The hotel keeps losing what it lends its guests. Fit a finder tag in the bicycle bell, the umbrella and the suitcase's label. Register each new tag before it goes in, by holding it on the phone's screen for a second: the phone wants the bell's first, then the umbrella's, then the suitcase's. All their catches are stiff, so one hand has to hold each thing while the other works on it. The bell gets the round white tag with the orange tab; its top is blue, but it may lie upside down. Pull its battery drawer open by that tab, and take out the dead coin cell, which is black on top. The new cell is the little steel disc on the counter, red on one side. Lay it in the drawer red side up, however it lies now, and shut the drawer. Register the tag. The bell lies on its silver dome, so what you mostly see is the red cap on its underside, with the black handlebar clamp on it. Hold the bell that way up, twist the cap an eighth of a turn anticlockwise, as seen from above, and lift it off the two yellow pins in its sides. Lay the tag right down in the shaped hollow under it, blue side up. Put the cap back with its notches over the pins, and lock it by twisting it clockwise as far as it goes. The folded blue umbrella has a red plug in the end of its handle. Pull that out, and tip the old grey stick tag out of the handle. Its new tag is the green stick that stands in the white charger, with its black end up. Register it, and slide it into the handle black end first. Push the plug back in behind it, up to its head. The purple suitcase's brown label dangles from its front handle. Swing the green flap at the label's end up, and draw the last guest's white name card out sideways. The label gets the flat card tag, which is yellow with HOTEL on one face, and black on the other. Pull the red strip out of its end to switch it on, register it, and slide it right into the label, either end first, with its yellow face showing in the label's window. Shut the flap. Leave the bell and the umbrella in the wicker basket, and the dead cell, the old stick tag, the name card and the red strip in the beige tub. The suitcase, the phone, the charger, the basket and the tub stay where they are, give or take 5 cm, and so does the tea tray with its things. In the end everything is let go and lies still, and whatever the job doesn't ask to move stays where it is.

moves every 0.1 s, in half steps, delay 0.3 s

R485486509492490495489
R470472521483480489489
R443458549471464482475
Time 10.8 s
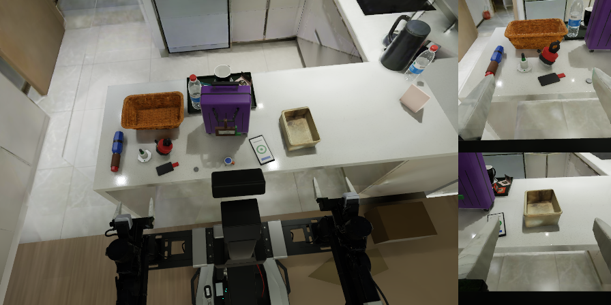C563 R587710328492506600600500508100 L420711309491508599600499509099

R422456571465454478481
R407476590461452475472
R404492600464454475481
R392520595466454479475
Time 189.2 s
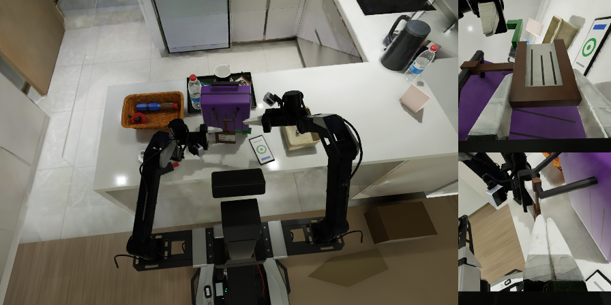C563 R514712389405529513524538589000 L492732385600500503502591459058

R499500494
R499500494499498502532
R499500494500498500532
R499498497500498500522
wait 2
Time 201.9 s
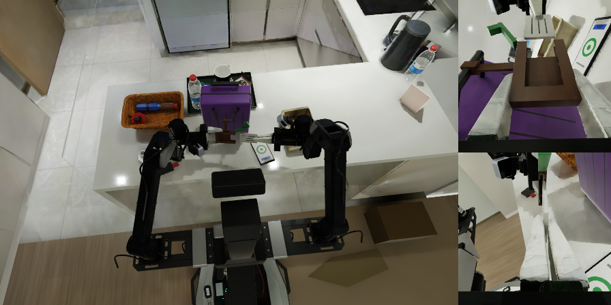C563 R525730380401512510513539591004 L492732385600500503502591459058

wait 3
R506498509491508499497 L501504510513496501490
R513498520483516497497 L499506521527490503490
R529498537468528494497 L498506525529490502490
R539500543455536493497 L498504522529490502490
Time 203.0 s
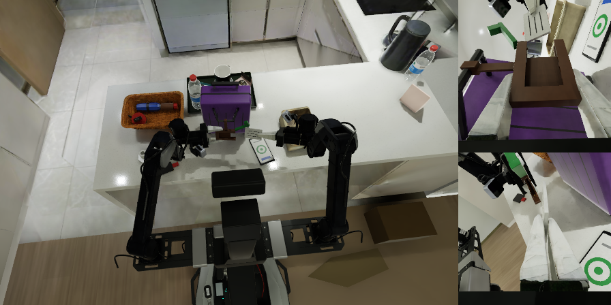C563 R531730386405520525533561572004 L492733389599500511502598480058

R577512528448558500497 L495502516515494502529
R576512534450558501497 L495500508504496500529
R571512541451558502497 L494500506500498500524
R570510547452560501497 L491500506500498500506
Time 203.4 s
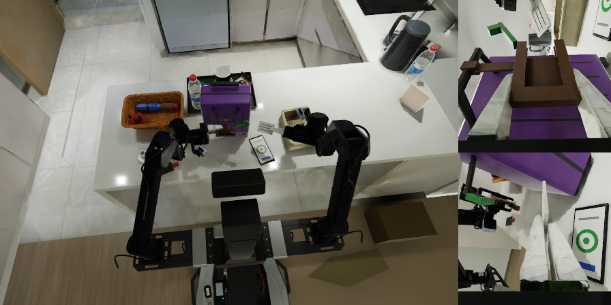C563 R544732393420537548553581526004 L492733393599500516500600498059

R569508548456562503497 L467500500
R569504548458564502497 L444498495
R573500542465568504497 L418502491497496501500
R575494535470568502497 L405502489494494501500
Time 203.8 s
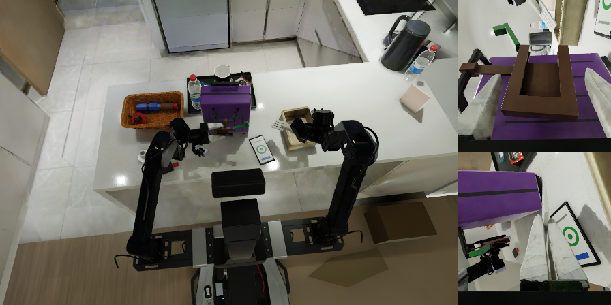C563 R559736400443557560551581472004 L492733393599500516500600499085

R562514525478556501497 L398512478473482504500
R549538519484544499497 L394522469454472509500
R525570506490522501497 L393528456440466509491
R508588498494506501497 L392530450433462509491
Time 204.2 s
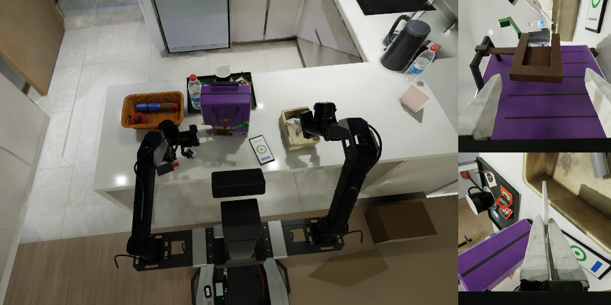C563 R573737407471571564527570434004 L479734390598501518500600495085

R502576494 L391534448430460510489
R502560494 L392532446430462510494
R500528500 L390528449433462509491
R501508503 L389526451433460509494
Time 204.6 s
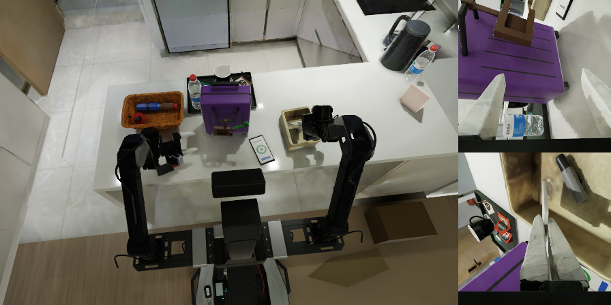C563 R577748409480575564517566427004 L460740382592518535499590456076

L389528451433460509494
L391528452433462509500
L391528452433462509500
L391528452434462510500
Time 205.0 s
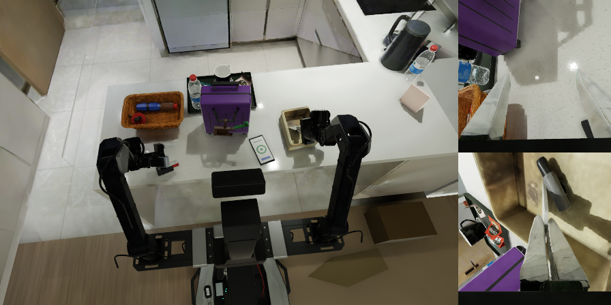C563 R578754408480575563517566426004 L440748372579544542509559420066

L402526457441464507500
L410522462448468507500
L442520475465478504500
L467516489480486502500
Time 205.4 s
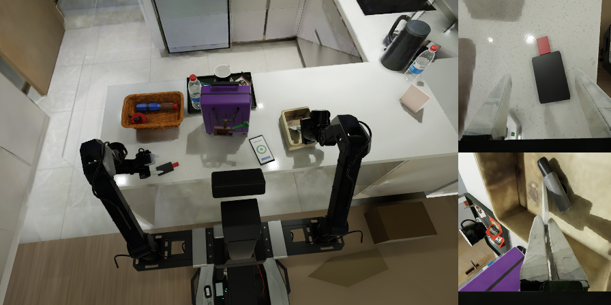C563 R578754408480575563517566426004 L420754361565568534528520406064

L494516498493494500500
L507516500
L507512500
L504506498
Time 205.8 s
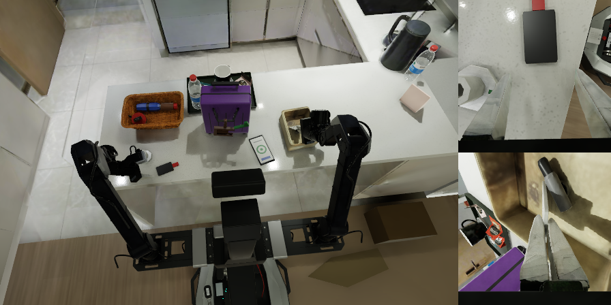C563 R578754408480575563516566427004 L411757357560576526540501408064

hold
hold
hold
hold
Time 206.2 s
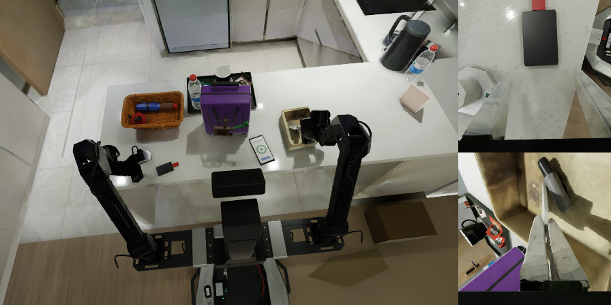C563 R578754408480575563516566427004 L412759358559576526540500408064

hold
R498500499498500499514 L510516504
R500500500498500499514 L521532508498502499500
R500500500500500500511 L531540508
L532540506
R503486488 L525532506
R506470475 L521526504
R506450475 L513514501
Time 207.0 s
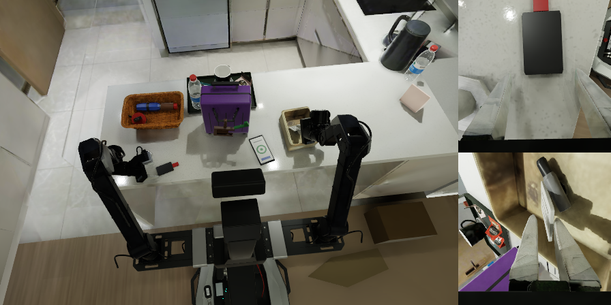C563 R578754408480575563516566426016 L415764360560576526540500408064

R506440483 L507506500
R502442494 L501504498
R498446503 L501504498
R496454507 L501504498
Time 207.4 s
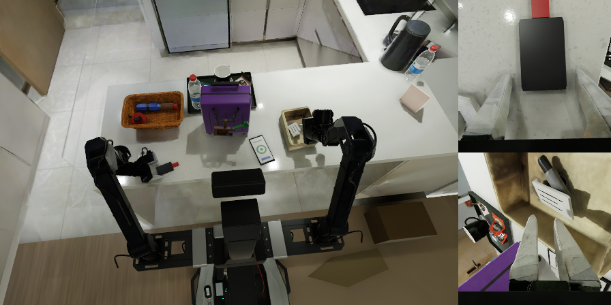C563 R578748405480576563516565426016 L418768361560576526540500408064

R497464505 L501504498
R498470503 L501504498
R498478503 L501504498
R496482502 L501504498500500500460
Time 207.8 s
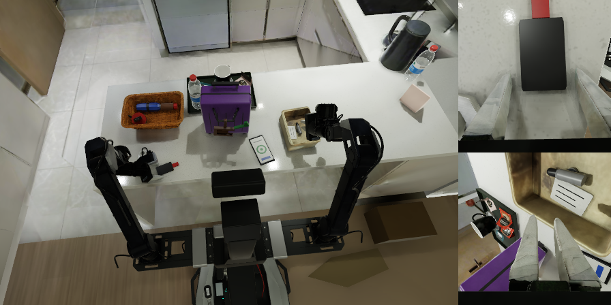C563 R579739404480575563516565426016 L418768361560576526540500408064

R497484501 L501504498500500500460
R497482501 L498502499499500502460
R499480502 L498502499501500503460
R498482503 L497502498501500503460
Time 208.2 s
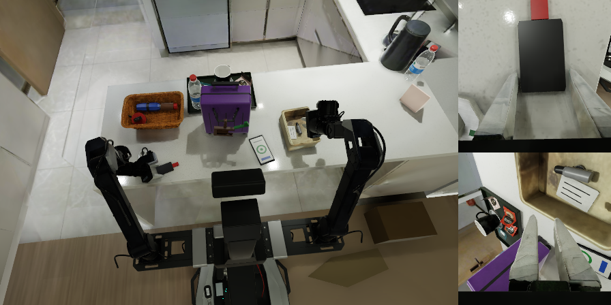C563 R578735405480575563516566426016 L419768361561575526540500408048

R499488502 L497502501499500502460
R499494502 L498504499
L497504498
L498502499
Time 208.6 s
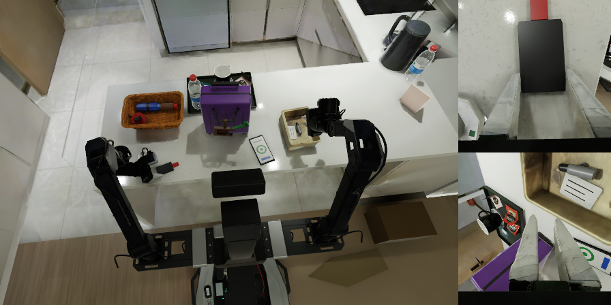C563 R578732405480575563516566426016 L419768361560575526540500408045

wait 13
R486502491506488494500 L496484502
R471504486512476489500 L495466504502500501490
R446508473520460480500 L521452508509506496490
R430510468524450473500 L550442518516512489490
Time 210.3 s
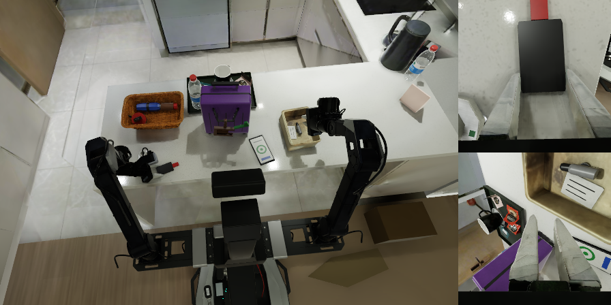C563 R578732405480575563517566427016 L419768361560576526540500408045

R417510459528442470507 L597448530527524479490
R412510459529438469507 L630462537533532474490
R411512458529436469507 L646470538537536471490
R411514458528436470500 L648472535535538470490
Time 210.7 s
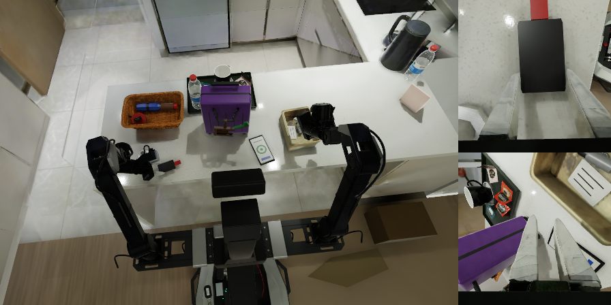C563 R568732402473569568547571447018 L424762362564573526535503406045

R412512459529438469505 L632470534533534474490
R412514459529438469500 L618470534531530477490
R410510459529436469505 L584474527525522483490
R412508463531436470500 L558478520517516487490
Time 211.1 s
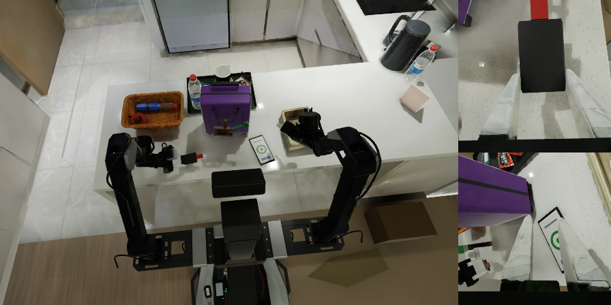C563 R551733395458561567578562491026 L451757370580554524515521403045

R412508463531436470505 L527482510508508491490
R413508462529438469500 L510484506504502493490
R411508460529438469500 L503484502
R410506462529436469500 L502484501
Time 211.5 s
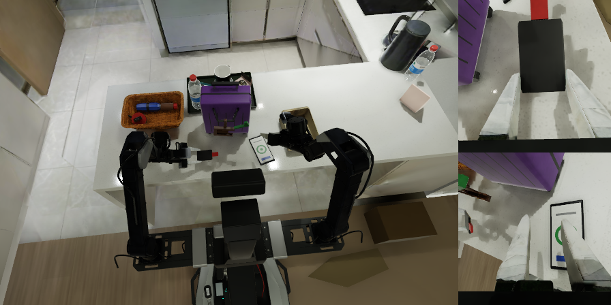C563 R535734387444559558583539540032 L466755374588544519504532405045

R410508462530436467500 L500486500
R412506463530438467500 L500486500
R410506462529438469500 L500490500
R411506465529438469500 L500492500
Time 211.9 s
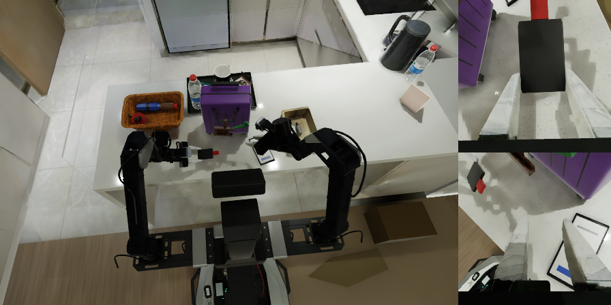C563 R518735380436562545562508578034 L467755375588543520505534406045

R418506469528442470500 L499494502
R424504471526446474500
R442506480519464481500
R457508489510478488500
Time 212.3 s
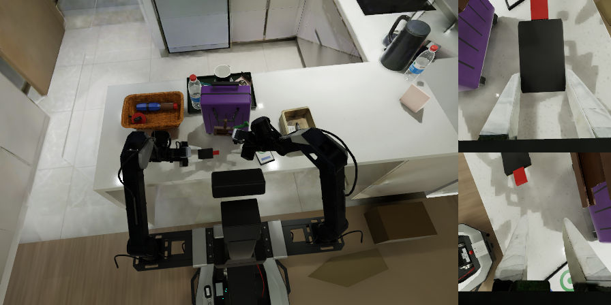C563 R502736373434569530521479595034 L467754374589542519504534406045

R475514498503490495500
R482516505
R492514505
R496506502
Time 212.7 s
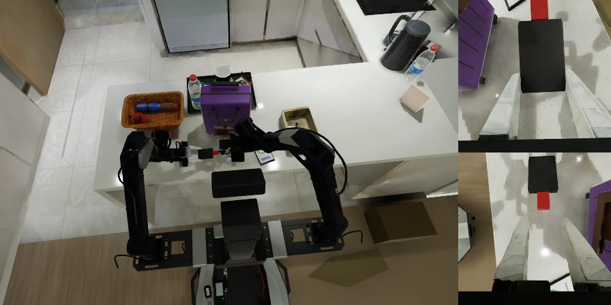C563 R491737369436574523495466594034 L467754374589542519504534406045

hold
hold
hold
hold
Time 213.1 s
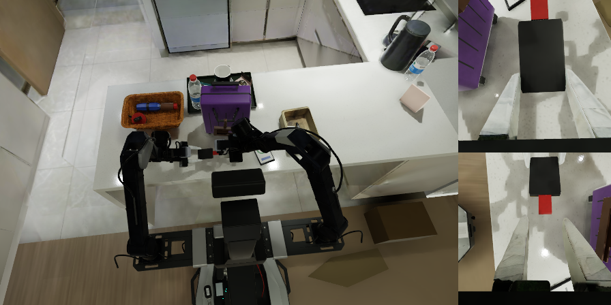C563 R490739370437574522494467594034 L467754374589542519505534406045

R495518508500500504500
R490530512498498506500
R493534507
R493532503
R486520500499498502500
R483512501
R485510502
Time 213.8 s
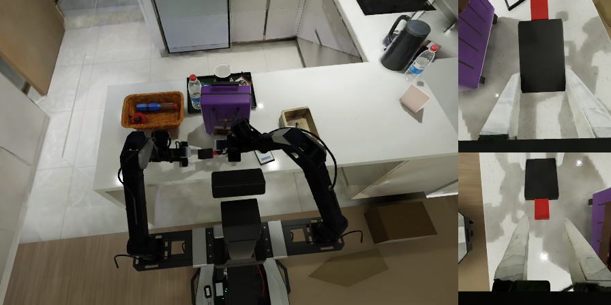C563 R488743372435572522495467594034 L467754374589542519505534406045

R488506500
R490508501
R490510501
R488514500
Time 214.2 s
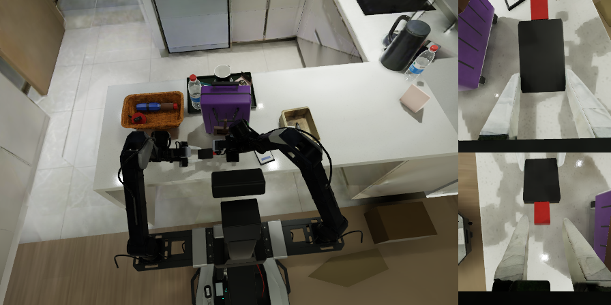C563 R486745373434572522495467594034 L467754374589542519505534406045

R489512498
R494506498500498500465
R497502501500500500465
R498500499500500500479
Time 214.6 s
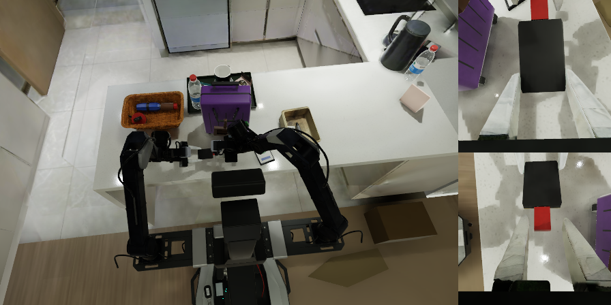C563 R484747373434572522495467594034 L467754374589542519505534406045

R500500500500500500484
R500500500500500500484
R499500502500500500484
hold
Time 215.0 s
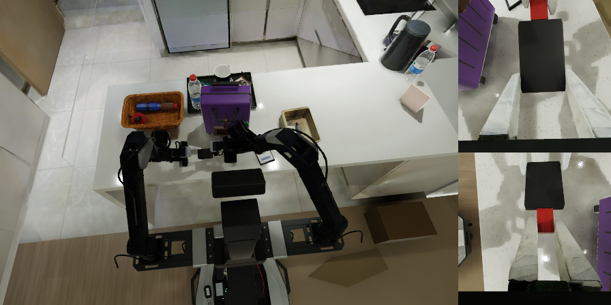C563 R484747373434572521495467594017 L467754374589542519505534406045

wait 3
R517494499
R531490500
R529490499
R532492501 L497504501
R534494503 L493506503
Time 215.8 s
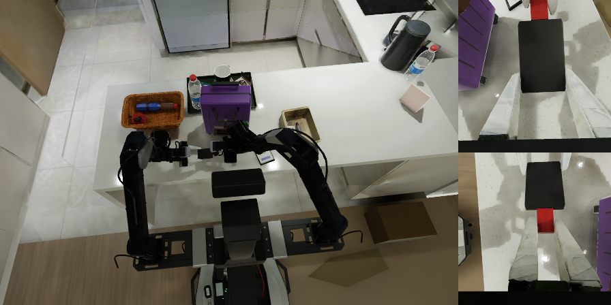C563 R484747372433572521494467594017 L467753374589541519504534406045

R537494502 L492506505
R535494505 L487508506
R533494507 L484508506500496504490
R523496501 L496502500
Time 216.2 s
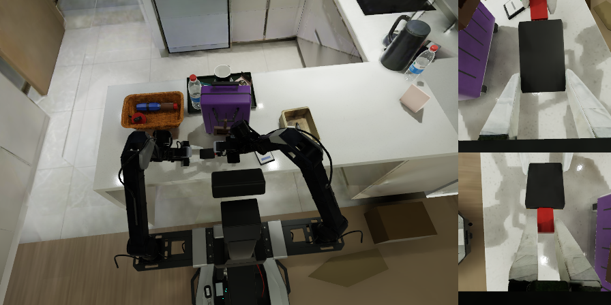C563 R487745372432571521493466594017 L469752374590540517503535406045

R520500494 L504498498
R518500495 L506498499
R512500496 L504498500
R507500497
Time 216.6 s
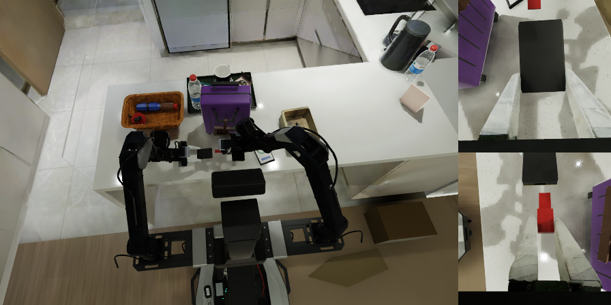C563 R492744373434571522495466594017 L466753374588542520505534406045

R503500495
R503502495
R503502495
R502502497
